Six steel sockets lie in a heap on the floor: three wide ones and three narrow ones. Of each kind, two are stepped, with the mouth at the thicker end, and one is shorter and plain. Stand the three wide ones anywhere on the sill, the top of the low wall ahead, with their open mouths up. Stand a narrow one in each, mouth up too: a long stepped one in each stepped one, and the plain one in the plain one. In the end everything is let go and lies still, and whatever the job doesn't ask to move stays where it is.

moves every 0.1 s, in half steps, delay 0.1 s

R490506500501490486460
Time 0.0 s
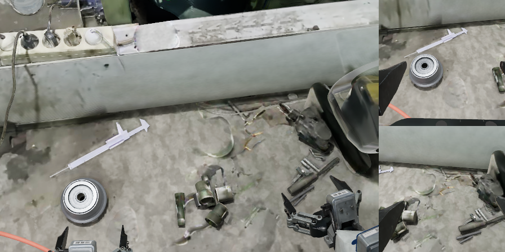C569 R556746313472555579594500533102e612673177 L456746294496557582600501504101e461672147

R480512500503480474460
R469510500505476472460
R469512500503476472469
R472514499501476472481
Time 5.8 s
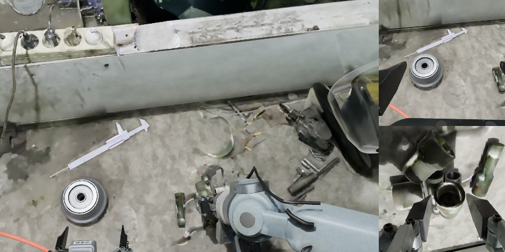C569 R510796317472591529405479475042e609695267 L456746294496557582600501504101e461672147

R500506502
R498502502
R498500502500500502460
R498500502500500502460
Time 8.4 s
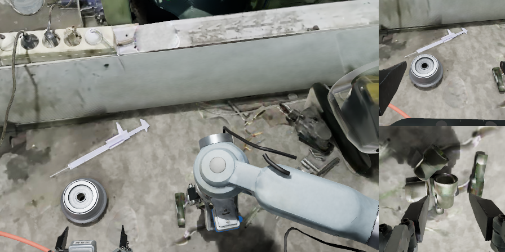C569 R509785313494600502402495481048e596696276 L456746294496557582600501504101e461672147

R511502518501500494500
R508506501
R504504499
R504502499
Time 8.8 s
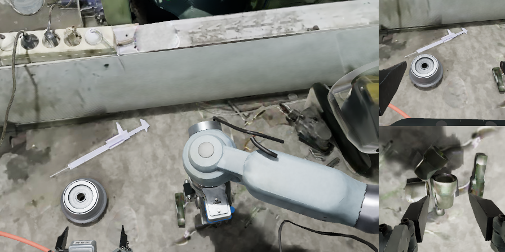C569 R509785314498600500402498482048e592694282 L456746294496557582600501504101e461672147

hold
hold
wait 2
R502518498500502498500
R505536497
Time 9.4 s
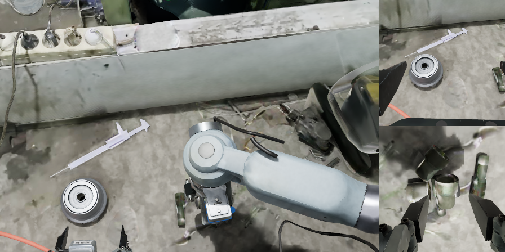C569 R509786315498600500402498482048e592694282 L456746294496557582600501504101e461672147

R503546494e496490520
R503546496e495484526
R507534507
R505528505
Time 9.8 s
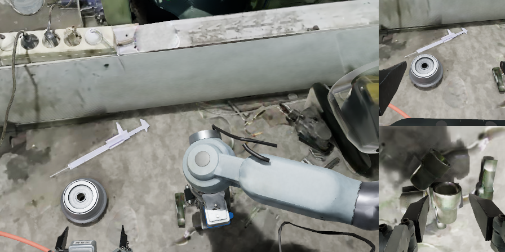C569 R510794314499600500402499482048e591693284 L456746294496557582600501504101e461672147

R496518501
R498512500e497490516
R498508500e500486520
R501502504
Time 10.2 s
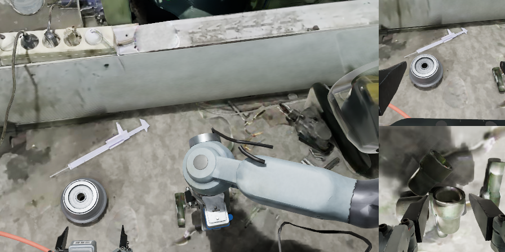C569 R510798314499600500402499483048e590692285 L456746294496557582600501504101e461672147

R504502503502502500460
R502500502500502500460
R500500500500500500463
R500500500500500500467
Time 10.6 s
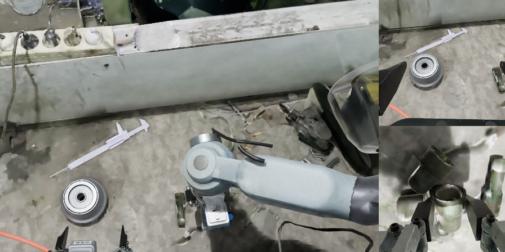C569 R510798314499600500401499483034e590691287 L456746294496557582600501504101e461672147

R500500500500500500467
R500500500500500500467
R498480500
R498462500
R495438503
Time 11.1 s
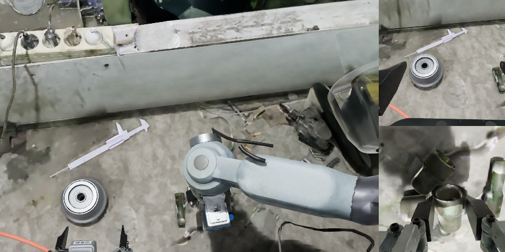C569 R511796313500600500401500483034e591691287 L456746294496557582600501504101e461672147

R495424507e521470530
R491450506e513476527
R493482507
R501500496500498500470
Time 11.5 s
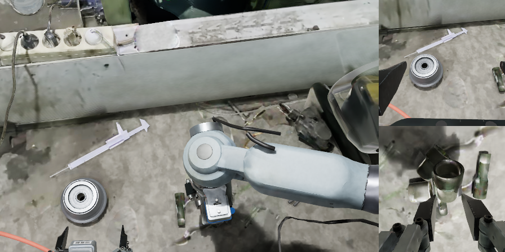C569 R510785315499600500401499483021e593687291 L456746294496557582600501504101e461672147

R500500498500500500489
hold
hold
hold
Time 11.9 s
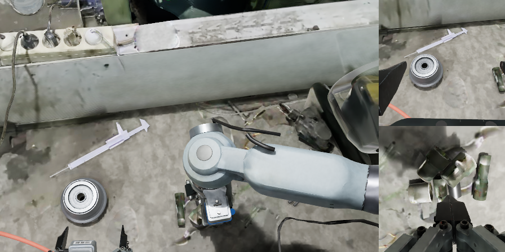C569 R510786314499600500401499483000e593687290 L456746294496557582600501504101e460672147

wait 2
R492480488507514497540 L478498496500508500500
R482462474515526497540 L456494494500516500500
R467470461514524501540 L425494490499514504500
R467488461512522500521e477502504 L421494489499512504500
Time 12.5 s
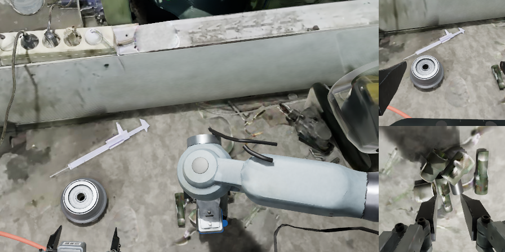C569 R509782312502600508400502496034e593689289 L452746294503557582600500497101e454670147

R479498472510520500508e479494516 L429496489500510502500
R485508483513520498500 L435496490500512502500
R488518488514522499500 L441496489500512502500
R489520484508516500500 L452498493499508504500
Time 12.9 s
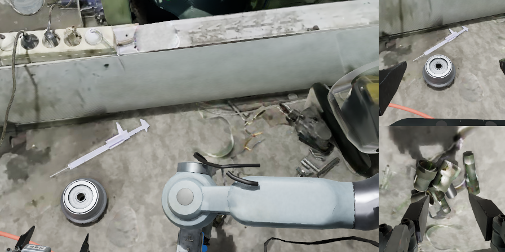C569 R505782307504598517401502513048e589690289 L440744292511556582599500487101e444666147

R496520487510520500500e481500505 L476502496
R495522493516528501500e475502503 L490500498
R491522492518526501500 L494498499
R494520491518526501500 L494498499
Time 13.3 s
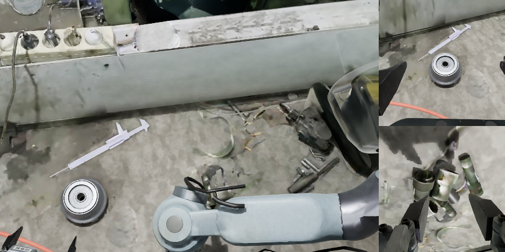C569 R504786305507596526405499531048e584692287 L436744291512557581599501485101e440665148

R498514489510516500500 L496498499
R498512491508514501500 L496498501
R496512497514520503500
R496514491512518502500e487530451
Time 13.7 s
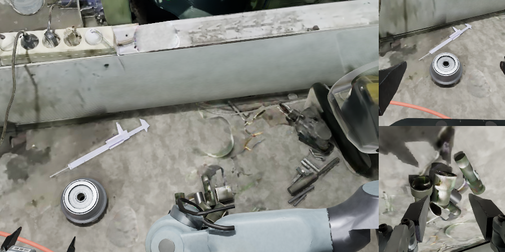C569 R503788304510593534410494544048e581695283 L435744291512557581599501485101e440665148

R496514489512518502500e489534439
R498516487511522504500
R496514489509518504500
R498508498506508501500e495516462
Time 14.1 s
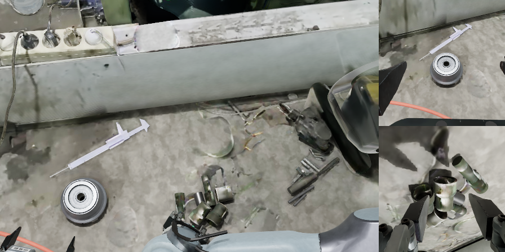C569 R503791303513590542417487555048e579700274 L435744291512557581599501485101e440665148

R500504498e498510477
hold
hold
hold
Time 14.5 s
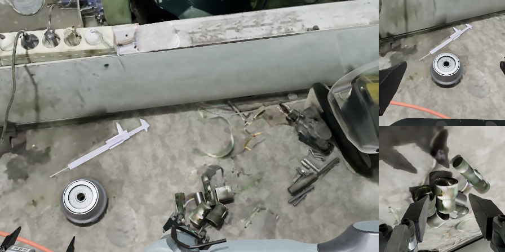C569 R503791303514589543419485557048e578702269 L435744291512557581599502485101e440665148

R503514507502504500500
R510530512504508499500
R514538515505506497500e488516453
R510536512e489518451
R509526504
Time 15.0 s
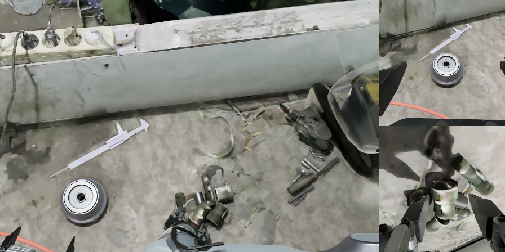C569 R504797305516588545420484558048e576704264 L435744291512557581599502485101e440665148

R509518508
R502516511e493510464
R503514507e490512455
R503514494
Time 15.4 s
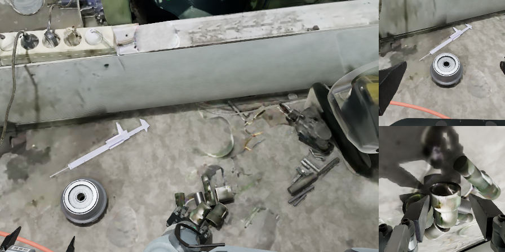C569 R505800307516588545420484558048e575706259 L435744291512557581599502485101e440665148

R504510501
R499506504
Re491506470
R500502500500502500460e493506470
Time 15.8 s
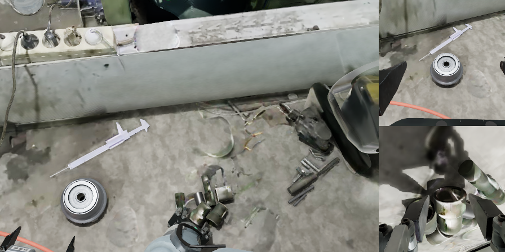C569 R505802308516588545420485559048e575706256 L435744291512557581599502485101e440665148

R501504494498504502460
R502500500500502500464
R502500500500500500467
R502500500500500500467
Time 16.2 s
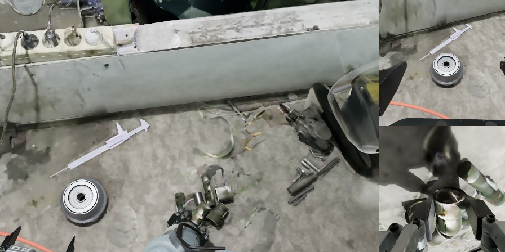C569 R505802307516588545421485560035e574707253 L435744291512557581599502485101e440665148

R502500502500500500467
R502498500
R502494500
R500488502
R498482502
R496488501e499502484
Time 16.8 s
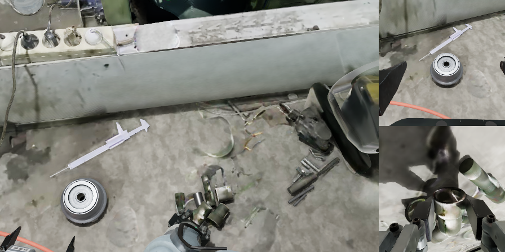C569 R506801307517588544421485560035e574707252 L435744291512557581599502485101e440665148

R495494503e495502483
R495498495
R492496499
R492496500
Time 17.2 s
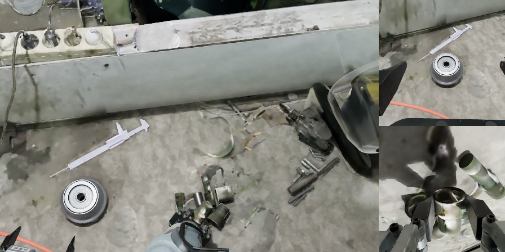C569 R506800307517588544421485560035e575707251 L435744291512557581599502485101e440665148

R494498501
R496498501
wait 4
R500478500
R500456500
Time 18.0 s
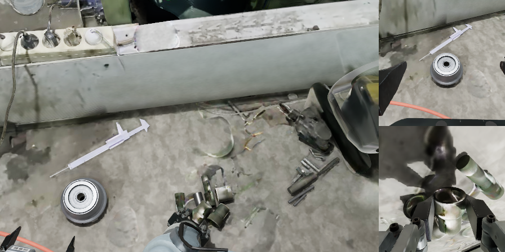C569 R505799307517588544421485560035e575707250 L435744291512557581599502485101e440665148

R498426502504504511490
R497406504510510520490e543504455
R507400526513514529490e550504442
R517404540508516532490
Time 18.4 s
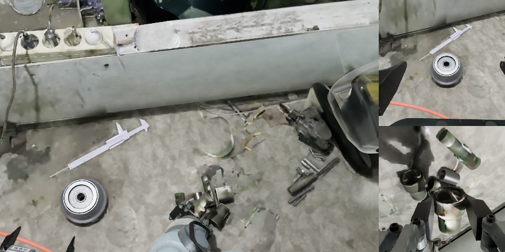C569 R505783309510587548426475562035e581707247 L435744291512557581599502485101e440665148

R530404567510518532490
R525406572512518535490e544494463
R529408573510518534490e535496456
R532414567507518536490
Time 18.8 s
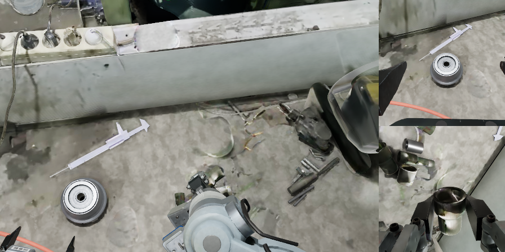C569 R510765321496584553442454568035e591707241 L435744291512557581599502485101e440665148

R535412576508516534490
R535412576506516534490
R534410580508516534490e514496490
R536412580506516534490e508498491
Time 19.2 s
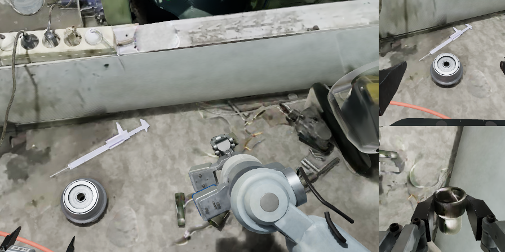C569 R516747336481579558464440571035e597705238 L435744291512557581599502485101e440665148

R534416578502516535490
R535414582504514535490
R536416588504514535490
R538422591502514535490
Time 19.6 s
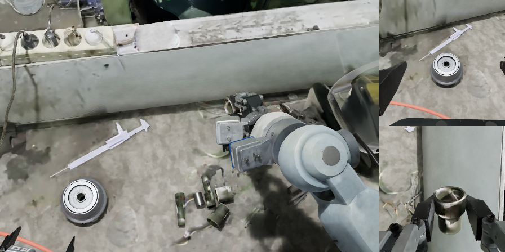C569 R521731351466572561488433573035e598705239 L435744291512557581599502485101e440665148

R532434587500514535490e502496543
R527448582498514534490e506494544
R524470578496512534490
R519486575496510534490
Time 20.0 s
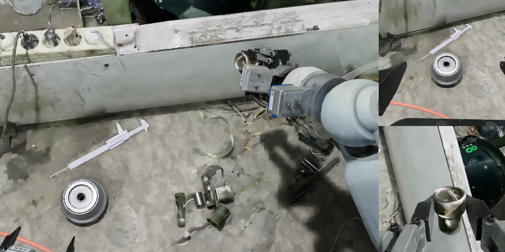C569 R526718367453562563513434574035e597705246 L435744291512557581599502485101e440665148

R513498572491510535490
R509502571491510535490e499494538
R507504572491508535490e510490545
R509514571490506533490
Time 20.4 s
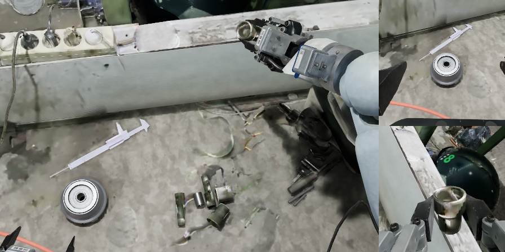C569 R526716382442550564534444575035e593705252 L435744291512557581599502485101e440665148

R504518564487506534490
R502522555487506536490e493492537
R502528543487504536490e507490530
R506538532486502532490
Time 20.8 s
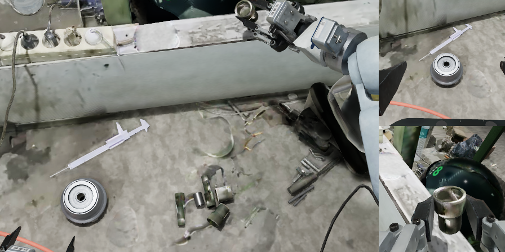C569 R526717393432538562549461578035e590704259 L435744291512557581599502485101e440665148

R503538519484502534490
R502532513483500536490
R502530509483498536490e508492520
R505528507484500534490e516490521
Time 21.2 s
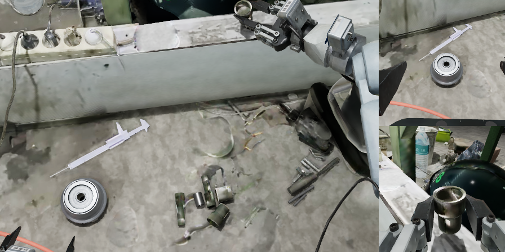C569 R525723397423525559556484581035e588703263 L435744291512557581599502485101e440665148

R506526503491500517490
R500522500495498507490
R498512502495498507490
R500512502496498509490e514492511
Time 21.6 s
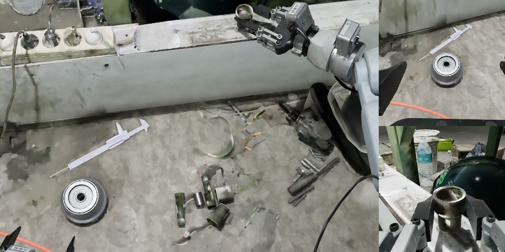C569 R526727397420520557557496582035e590702266 L435744291512557581599502485101e440665148

R500512500497500506490e521492508
R504522501
R500514500
R502508500
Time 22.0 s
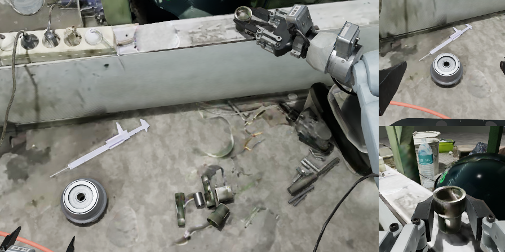C569 R526729397419518557557499582035e592701267 L435744291512557581599502485101e440665148

R500506500
R500506498
R502506498
R500506498
R500506498
R500504500
R500504500
R500504498
R500504498
R502504498500500500515
R502504498500500500515
R500504498500500500513
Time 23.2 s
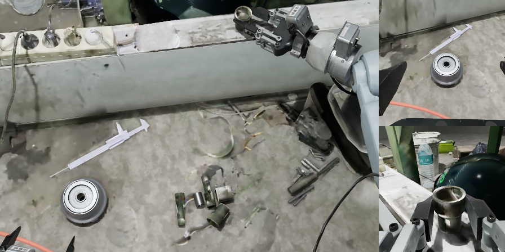C569 R526730398419518556557499582040e592701268 L435744291512557581599502485101e440665148

R500492502502500500505
R500492502
R500494502
R500496502
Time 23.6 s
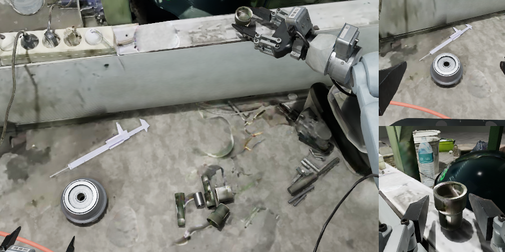C569 R526731397419518556557499582049e592701267 L435744291512557581599502485101e441665148

R520488490 L520510502494492487460
R539480475 L540518503491484472460
R548478460496502497500 L551516508493484472460
R542474449493504495500 L546514507492486476477
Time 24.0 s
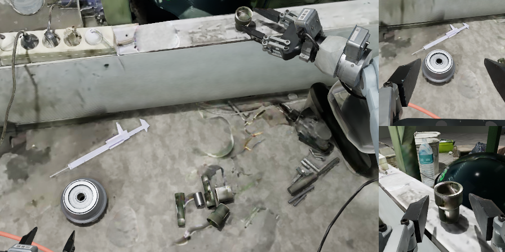C569 R531729394420519557557499582049e596701263 L439746291512559580599489493067e444668148

R534470449495504495500e546502437 L542512506494488478489
R527474444495506493500e544500431 L540510505493488480500
R519484432492508488500 L540512503492488478500
R512484425490508490500 L541510508494488478500
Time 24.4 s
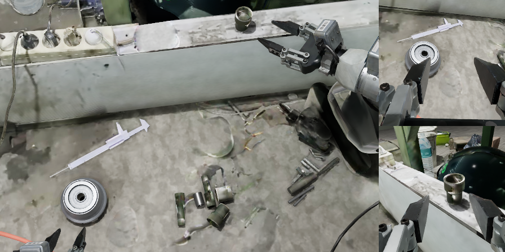C569 R538725383424526559561501579049e604702251 L445750292513562577597474504050e450672149

R508484457495504495500 L528506505498494487500
R516490460495504493500 L530506504496494487500
R530500447492508490500 L534512504493488482500e507508505
R535500435492510490500 L542512506494486478500e503508507
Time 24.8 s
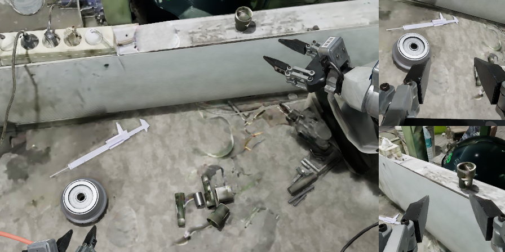C569 R541723372428534560565502576049e607702239 L450752292515563576592464512050e455675150

R538502438490510490500 L544514504492488480500
R542504441490508490500 L542514504492488480500
R545506443492510490500 L543510508494488478500e500510508
R527504466495506493500 L528506505496494487500e471496505
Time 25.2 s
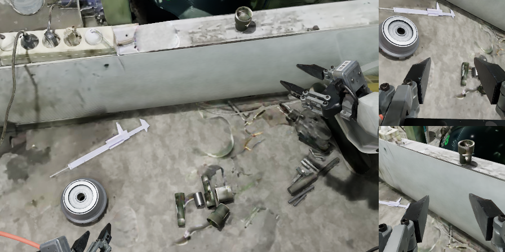C569 R549725360435544562570503571049e611699225 L457754293516565574584452524050e458678152

R527506466495506495500e525480466 L528510501494494489500
R541512457491508492500e529474455 L535514500493488484500
R549520444488510488500 L544514504493486480500e499508508
R528506469495506493500 L528508503494492487500e464496506
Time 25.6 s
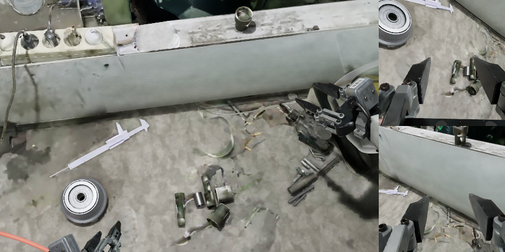C569 R557727351441551563574503567049e615695216 L462756294517567572576445533050e458679153

R528506469495506495500 L528510501494496489500
R543514457491510492500 L534512502493490484500
R551518446490510490500e520466447 L542516502492486480500e502510509
R528508469495506495500e522472470 L528508501494492489500e472500507
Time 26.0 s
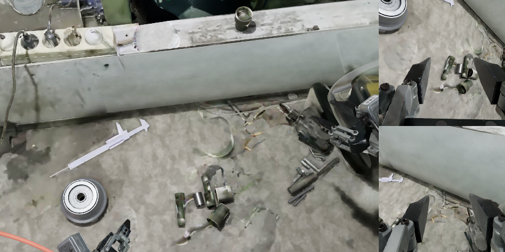C569 R564729343448557563578502562049e617692208 L467759295519568570567439542050e457680154

R530508469495506493500 L528510501494494491500
R541514457492510490500 L538512505493488482500
R550518448490512490500 L544514504492486480500e504512511
R546516450488514490500 L546518503488482477500e500512512
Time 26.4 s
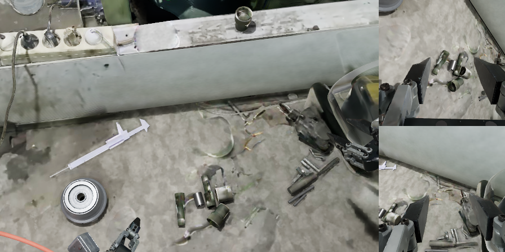C569 R572732335455563563582501558049e620686200 L472761295520570568557435550050e458682156

R548516452486516487500e511466461 L554520504486480475500
R523506474493508493500e518474481 L560522505487478473500
R506500491 L556522504487476473500e523518517
L554524504487476473500e507516518
